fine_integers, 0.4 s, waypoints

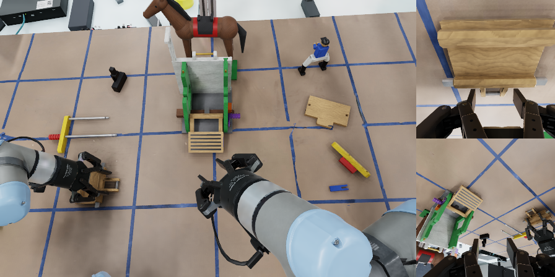R 332 -4 269, 53 41 -75, -67 74 -7, 43. L 380 318 30, 0 -49 -87, 100 -1 0, 57. Camera 175 -20 791, 40 4 -91, -2 -100 -5
33193,-361,26898,-8990,22567,2538,4338,38034,31819,3049,19376,19246,-5071,5661

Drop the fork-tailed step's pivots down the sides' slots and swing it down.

33191,-352,26906,-8998,22571,2535,4389,37928,30923,1548,19346,19252,-5100,5716
